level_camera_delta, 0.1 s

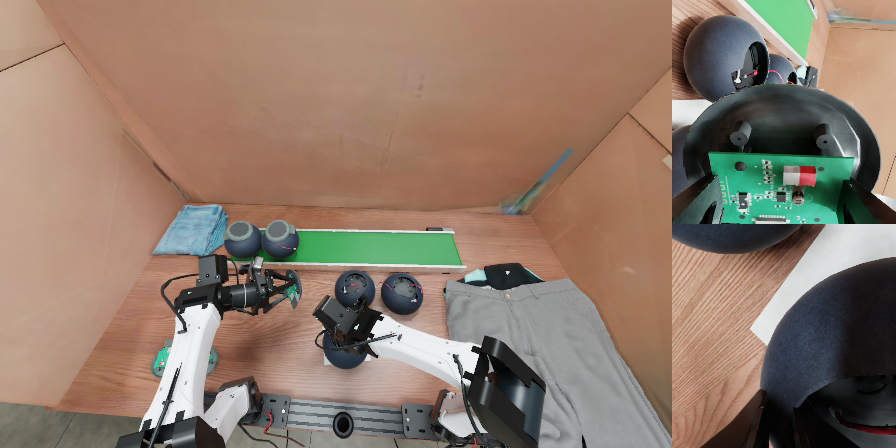R -6 754 249, -22 91 36, 65 41 -64, 13. L -131 611 299, 84 40 37, 37 -92 15, 56. Camera 850, -1 76 65, 100 1 0

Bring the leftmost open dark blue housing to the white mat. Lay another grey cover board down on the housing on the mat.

R505510503502502495529 L505504499495501495489
